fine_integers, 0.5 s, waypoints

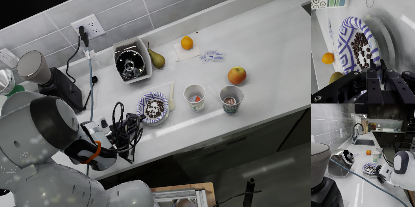R 393 -22 34, 57 -67 -48, -31 36 -88, 10. Camera -46 -298 925, 48 20 -85, -5 -97 -26
39294,-2221,3403,-8448,22875,-13572,1011

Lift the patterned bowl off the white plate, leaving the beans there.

39275,-2198,5857,-8464,22867,-13603,920
